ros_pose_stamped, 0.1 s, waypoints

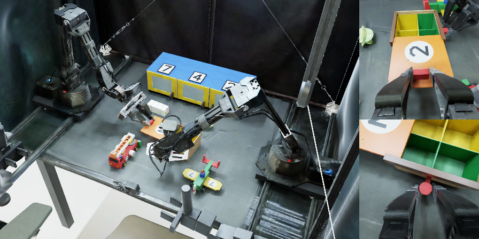R -127 -61 33, 62 15 -77, 24 -97 1, 18. L -35 73 75, -12 -90 -42, -99 13 0, 24. Camera -963 -468 1076, 67 30 -68, 41 -91 0
right_pose: {position: {x: -0.1272, y: -0.0613, z: 0.0330}, orientation: {x: -0.934, y: -0.114, z: -0.337, w: 0.037}}
right_gripper: {position: 0.0179}
left_pose: {position: {x: -0.0354, y: 0.0732, z: 0.0745}, orientation: {x: 0.556, y: -0.632, z: 0.355, w: 0.407}}
left_gripper: {position: 0.0238}

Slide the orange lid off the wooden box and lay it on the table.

right_pose: {position: {x: -0.1266, y: -0.0605, z: 0.0327}, orientation: {x: -0.934, y: -0.112, z: -0.338, w: 0.036}}
right_gripper: {position: 0.0000}
left_pose: {position: {x: -0.0320, y: 0.0900, z: 0.0745}, orientation: {x: 0.559, y: -0.631, z: 0.356, w: 0.402}}
left_gripper: {position: 0.0000}
